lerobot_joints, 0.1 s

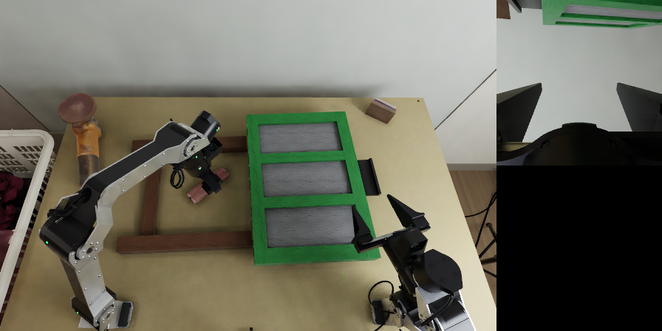R joints 22 1 7 -13 4 1, 221 -277 171, 95 28 -14, -28 96 -2, 88. L joints -30 113 87 -56 2 16, 338 129 65, 10 -10 -99, 75 67 1, 67. Camera -1 15 810, 45 -1 -89, 0 -100 1
{"right_j1.pos": 22.3, "right_j2.pos": 1.2, "right_j3.pos": 7.1, "right_j4.pos": -13.2, "right_j5.pos": 4.5, "right_j6.pos": 0.8, "right_grip.pos": 100, "left_j1.pos": -29.6, "left_j2.pos": 113.3, "left_j3.pos": 87.0, "left_j4.pos": -55.5, "left_j5.pos": 1.5, "left_j6.pos": 15.7, "left_grip.pos": 76}

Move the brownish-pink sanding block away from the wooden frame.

{"right_j1.pos": 22.3, "right_j2.pos": 1.2, "right_j3.pos": 7.1, "right_j4.pos": -13.2, "right_j5.pos": 4.5, "right_j6.pos": 0.8, "right_grip.pos": 100, "left_j1.pos": -29.9, "left_j2.pos": 117.6, "left_j3.pos": 85.3, "left_j4.pos": -51.8, "left_j5.pos": 1.7, "left_j6.pos": 15.4, "left_grip.pos": 76}
